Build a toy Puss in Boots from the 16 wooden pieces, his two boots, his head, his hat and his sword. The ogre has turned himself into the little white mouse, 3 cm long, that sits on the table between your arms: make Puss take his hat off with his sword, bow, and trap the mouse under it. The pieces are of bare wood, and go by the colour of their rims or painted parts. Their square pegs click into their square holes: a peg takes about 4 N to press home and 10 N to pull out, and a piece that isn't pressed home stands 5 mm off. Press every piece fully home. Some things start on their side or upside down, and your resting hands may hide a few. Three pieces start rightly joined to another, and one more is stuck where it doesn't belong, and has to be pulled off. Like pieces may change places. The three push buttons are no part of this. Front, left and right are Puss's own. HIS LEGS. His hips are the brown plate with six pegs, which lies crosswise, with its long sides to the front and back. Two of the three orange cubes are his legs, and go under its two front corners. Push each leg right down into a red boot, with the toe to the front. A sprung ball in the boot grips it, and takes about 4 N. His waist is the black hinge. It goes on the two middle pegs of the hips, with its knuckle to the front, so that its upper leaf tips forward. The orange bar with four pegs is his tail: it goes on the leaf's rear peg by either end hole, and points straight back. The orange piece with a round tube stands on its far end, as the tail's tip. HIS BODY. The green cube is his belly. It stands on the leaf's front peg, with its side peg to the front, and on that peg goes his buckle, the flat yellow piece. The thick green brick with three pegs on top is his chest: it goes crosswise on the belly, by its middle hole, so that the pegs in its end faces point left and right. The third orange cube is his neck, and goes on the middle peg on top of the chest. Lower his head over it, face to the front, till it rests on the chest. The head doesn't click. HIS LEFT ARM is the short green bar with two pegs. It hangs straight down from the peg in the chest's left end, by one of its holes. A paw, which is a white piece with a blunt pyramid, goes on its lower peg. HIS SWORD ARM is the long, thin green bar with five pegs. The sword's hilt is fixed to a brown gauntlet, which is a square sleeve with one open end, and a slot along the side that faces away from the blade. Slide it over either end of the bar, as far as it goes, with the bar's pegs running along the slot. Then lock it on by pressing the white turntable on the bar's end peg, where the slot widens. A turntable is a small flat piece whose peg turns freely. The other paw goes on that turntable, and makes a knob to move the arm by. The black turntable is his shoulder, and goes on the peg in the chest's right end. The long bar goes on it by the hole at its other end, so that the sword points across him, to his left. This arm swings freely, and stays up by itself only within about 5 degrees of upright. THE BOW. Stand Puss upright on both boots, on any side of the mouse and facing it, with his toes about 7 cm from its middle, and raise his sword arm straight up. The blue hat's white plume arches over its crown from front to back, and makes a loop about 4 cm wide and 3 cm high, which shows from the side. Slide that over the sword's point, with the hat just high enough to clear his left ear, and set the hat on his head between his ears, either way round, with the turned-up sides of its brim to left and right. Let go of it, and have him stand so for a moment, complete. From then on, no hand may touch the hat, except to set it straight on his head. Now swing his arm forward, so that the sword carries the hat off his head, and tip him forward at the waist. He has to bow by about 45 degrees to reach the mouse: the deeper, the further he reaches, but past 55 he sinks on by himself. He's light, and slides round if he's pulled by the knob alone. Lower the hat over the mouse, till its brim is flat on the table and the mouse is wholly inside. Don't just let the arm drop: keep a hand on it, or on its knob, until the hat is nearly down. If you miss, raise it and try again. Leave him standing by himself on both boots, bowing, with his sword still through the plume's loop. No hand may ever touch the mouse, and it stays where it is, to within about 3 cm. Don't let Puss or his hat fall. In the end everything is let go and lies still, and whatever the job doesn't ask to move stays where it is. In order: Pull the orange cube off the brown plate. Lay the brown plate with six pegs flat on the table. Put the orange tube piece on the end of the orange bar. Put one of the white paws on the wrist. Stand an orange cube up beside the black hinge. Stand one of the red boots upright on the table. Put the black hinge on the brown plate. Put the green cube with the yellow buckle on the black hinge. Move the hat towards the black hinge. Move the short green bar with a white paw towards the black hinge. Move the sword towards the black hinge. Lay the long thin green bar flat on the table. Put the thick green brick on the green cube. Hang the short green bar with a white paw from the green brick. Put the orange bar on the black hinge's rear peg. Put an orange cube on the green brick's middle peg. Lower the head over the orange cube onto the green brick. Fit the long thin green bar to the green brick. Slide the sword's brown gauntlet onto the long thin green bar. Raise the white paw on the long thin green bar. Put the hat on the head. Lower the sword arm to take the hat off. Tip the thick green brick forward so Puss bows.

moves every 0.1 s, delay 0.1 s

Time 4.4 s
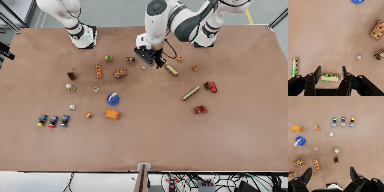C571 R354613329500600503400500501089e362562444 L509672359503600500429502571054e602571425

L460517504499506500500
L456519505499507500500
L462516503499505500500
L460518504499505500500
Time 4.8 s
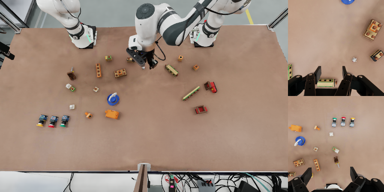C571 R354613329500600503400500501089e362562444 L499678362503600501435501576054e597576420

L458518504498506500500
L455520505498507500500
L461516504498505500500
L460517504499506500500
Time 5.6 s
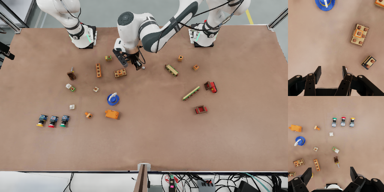C571 R354613329500600503400500501089e362562444 L479690368502600501445500584054e584588413

L462519503499508499500
L459521504499509499500
L466516502498508499500
L464518502498509498500
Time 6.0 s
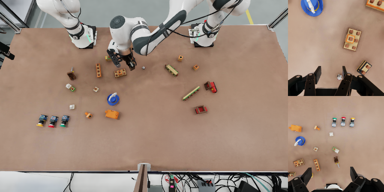C571 R354613329500600503400500501089e362562444 L469696372502600502451500587054e576596411

L463520502498510498500
L461520502499510499500
L465518501499509499500
L470517500499509499500
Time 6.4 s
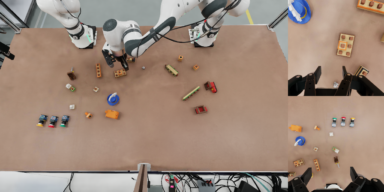C571 R354613329500600503400500501089e362562444 L459703375503600502458499591054e569605411

L475515498498509499500
L478512497498509499500
L481509497498508499500
L484507496498507499500
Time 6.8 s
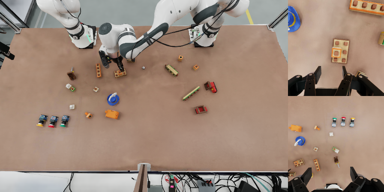C571 R354613329500600503400500501089e362562444 L454708376503600503465499594054e563613411

L486505496498506499500
L488504496498506499500
L489503496497505500500
L489504496497505500500
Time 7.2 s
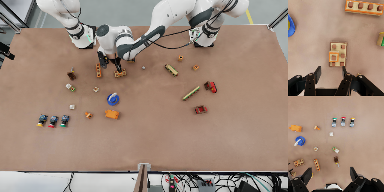C571 R354613329500600503400500501089e362562444 L450710377503600503469498595054e560618412

L490503497497505499500
L492501496497504499500
L494500496498503499500
L496499495498503499500
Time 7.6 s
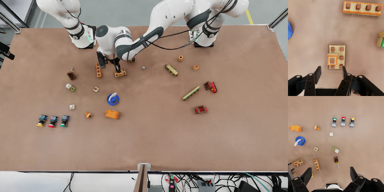C571 R354613329500600503400500501089e362562444 L449711377503600503471498596054e559621413

L497498494498502499500
L498497495497502499500
L498497496497502499500
L498498497498502499500
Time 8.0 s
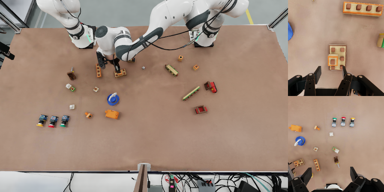C571 R354613329500600503400500501089e362562444 L449711376503600502472499596054e558622413

L498499499
L499500499
hold
hold
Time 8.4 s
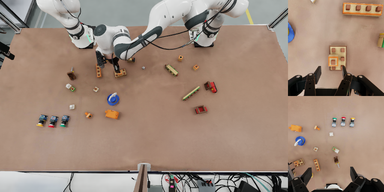C571 R354613329500600503400500501089e362562444 L448711376504600501473501596054e557623414

hold
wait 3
L500514501500499501500
L500529501
L499536502499499501500
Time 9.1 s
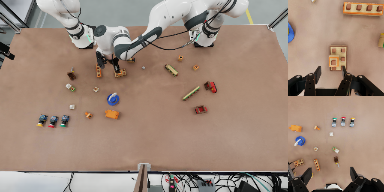C571 R354613329500600503400500501089e362562444 L448713376504600501473501596054e557625414

L500539502
L500536503
L499527503
L499518502
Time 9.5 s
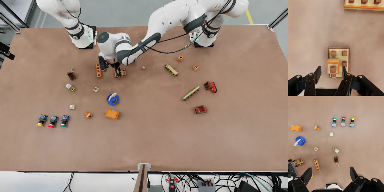C571 R354613329500600503400500501089e362562444 L448724376504600501474500596054e557628414

L499511502
L499506501
L498504501
L499503501
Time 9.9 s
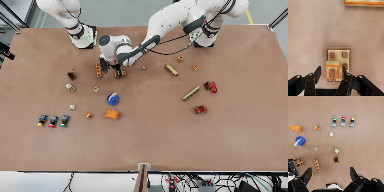C571 R354613329500600503400500501089e362562444 L448727376504600501474500596054e556630413

L498503501
L498503501
L498503501499498501460
L498503501499498501460
L499503502499498501460
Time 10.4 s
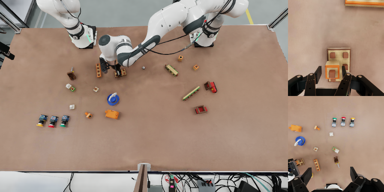C571 R354613329500600503400500501089e362562444 L448727376504600500473501596036e556630414

L500502502499498501465
L501502502499499500469
L502502502500499500469
L502502502500499500469
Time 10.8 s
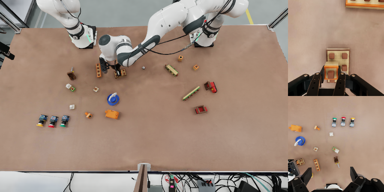C571 R354613329500600503400500501089e362562444 L448727376503600500472501596032e556630414

L502502502
L502502502
L502502502
L502502502
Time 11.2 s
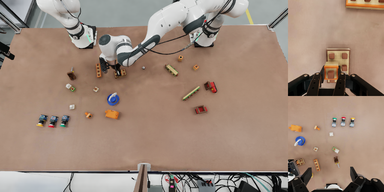C571 R354613329500600503400500501089e362562444 L448727376503600499472501596032e556630414

L502496502
L502490502
L502466502
L502442501
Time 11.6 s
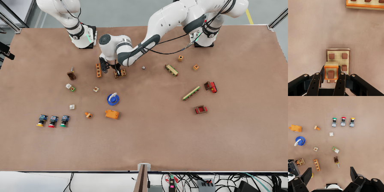C571 R354613329500600503400500501089e362562444 L448727376503600499471502596032e557628414

L502443500
L504452501
L505470503
L505484505503500499490
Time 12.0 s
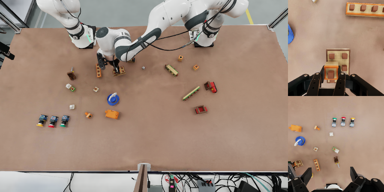C571 R354613329500600503400500501089e362562444 L447715375502600496472504596032e557623414

L504491505504500499490
L504491504504500499490
L502490503504500500490
L500490502503501500490
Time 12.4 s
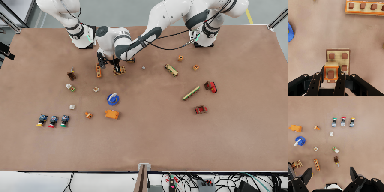C571 R354613329500600503400500501089e362562444 L448715376504600498471503596032e558622414

L499492501
L499495501
L498498501
L498501500
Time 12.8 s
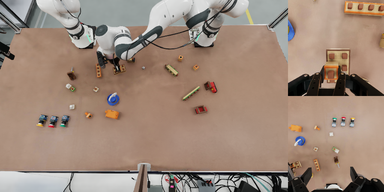C571 R354613329500600503400500501089e362562444 L449712376504600499471502596032e558621414

L498502499
L498502499
L498502499
L498502499
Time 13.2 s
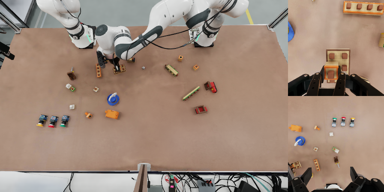C571 R354613329500600503400500501089e362562444 L449712376504600500472501596032e558621414

L498502499
L498503499
L498503500
L498503500
L498502500
L498500501
hold
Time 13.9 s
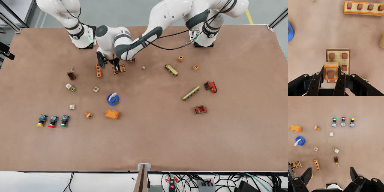C571 R354613329500600503400500501089e362562444 L448713376503600500472501596032e558622414

hold
hold
hold
hold
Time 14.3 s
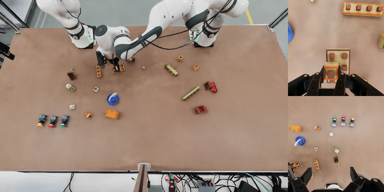C571 R354613329500600503400500501089e362562444 L448712377503600500472501596032e559621414

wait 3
R514502506500498494500 L504490499500497506490
R528504512500496487500 L507479499500494512490
R533505514500495485500 L511476500500493513490
R537505519499494484500 L524469503501492513490
R539504524498494484500 L532466507501491513490
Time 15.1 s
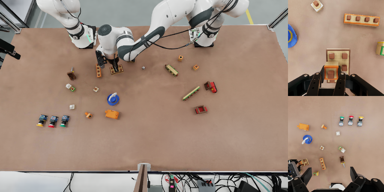C571 R363615330512599505401512498089e362562445 L445708374490600499468497595032e564614411

R543503527497494482500 L535465510501491514490
R532501522497496487500 L533475513501493509490
R533502522496496487500 L534477514501494508490
R536503522496495486500 L532477515501493510490
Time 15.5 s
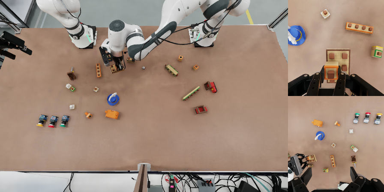C571 R373616335525597505404526494089e362562450 L450699373478598499462492592032e574600409

R543504524495495484500 L530474515502492513490
R534504521496496487500 L529478513502494510490
R534504522496496487500 L533476512502494510490
R537503522495496485500 L533474512501493511490
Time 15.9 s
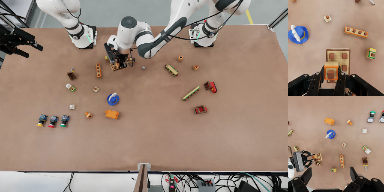C571 R385618340537593506408538489089e362561455 L454693373467594500458485590032e583591409

R543503524495496484500 L533471513501493513490
R533502520495497487500 L531477513501495510490
R534503522495497487500 L533477512501495510490
R537502522495497485500 L533475512501495511490
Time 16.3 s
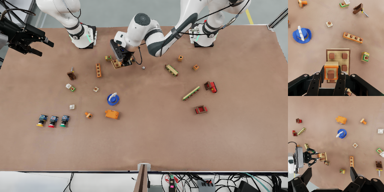C571 R396620344549587505414549485089e362562460 L459685373455589500454477586032e592584410

R543503524495496484500 L533472511501495513490
R533502521495497487500 L531479511500496510490
R534502521495498487500 L533480510500496509490
R537501522494498486500 L533479510500496510490
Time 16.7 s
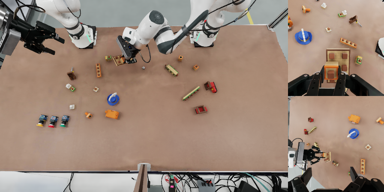C571 R407621349559580506422559480089e362562465 L464678374444583500453468583032e601579411

R542501524494497484500 L533475510501495512490
R533501521495498487500 L530482509499496509490
R534502521494498487500 L531483508499496509490
R536501521494499486500 L530482509500495510490
